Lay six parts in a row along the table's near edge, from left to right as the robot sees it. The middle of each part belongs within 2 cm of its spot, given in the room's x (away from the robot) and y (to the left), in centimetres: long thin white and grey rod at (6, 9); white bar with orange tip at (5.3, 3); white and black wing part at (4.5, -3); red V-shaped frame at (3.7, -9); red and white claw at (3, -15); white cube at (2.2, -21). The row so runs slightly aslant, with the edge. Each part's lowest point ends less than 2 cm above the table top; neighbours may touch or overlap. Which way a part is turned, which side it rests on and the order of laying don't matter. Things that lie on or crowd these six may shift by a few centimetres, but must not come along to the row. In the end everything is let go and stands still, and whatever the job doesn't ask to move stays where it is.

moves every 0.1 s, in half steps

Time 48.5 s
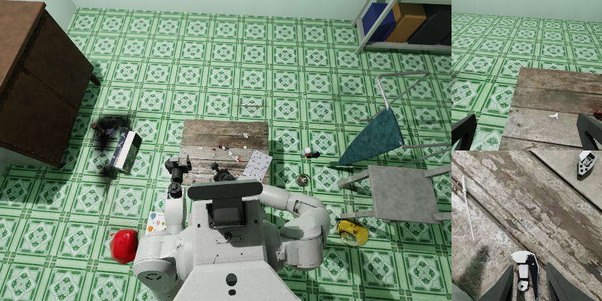C570 R481838332464584540576502565029e598769266 L430784346495535593600500505089e446775187

R558448530500496498491
R573478539502496498492
R580498538500494498495e564450529
R554500524e544462525
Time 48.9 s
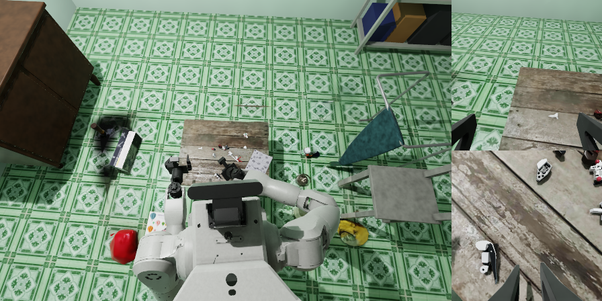C570 R494833338463584539574501567019e608763270 L430784346495535593600500505089e446775187

R552496528500496498500
R556494532500494500500
R566494535500494500500
R554498528
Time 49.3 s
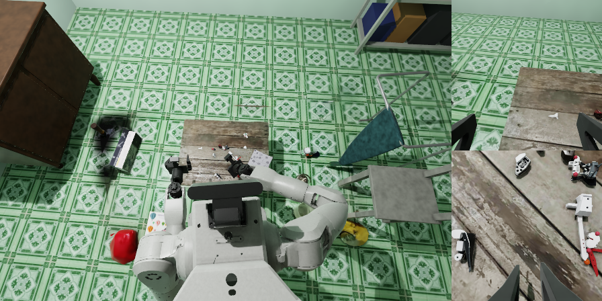C570 R503832343461584537572502570019e615756273 L430784346495535593600500505089e446775187

R558498528502498496500
R558498526500494500500
R564496531500494500500
R552496530
